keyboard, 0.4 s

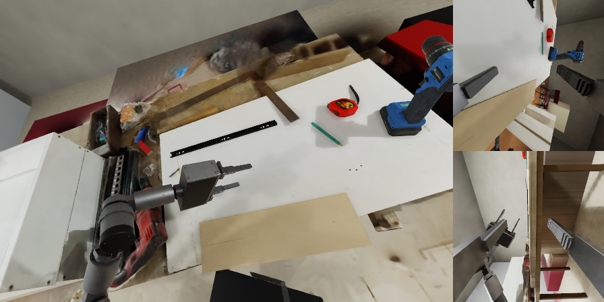R 11 579 -82, -10 0 99, -1 100 0, 65. L -73 482 190, 78 53 35, 49 -85 19, 92. Camera 606, -20 85 49, 97 23 0

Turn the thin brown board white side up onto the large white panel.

R> x1 L> a223 r63 w100 k4 q40
